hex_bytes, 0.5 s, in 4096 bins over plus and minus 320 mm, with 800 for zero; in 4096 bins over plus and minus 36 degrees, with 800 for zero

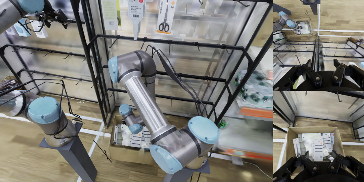R -27 1050 674, 16 96 23, 98 -13 -15, 88. L -403 308 786, 6 88 47, -99 -1 14, 87. Camera 1453, 0 70 71, 100 0 0

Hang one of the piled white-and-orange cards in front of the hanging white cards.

76B79FA168007DC7F6000800800800800800800015
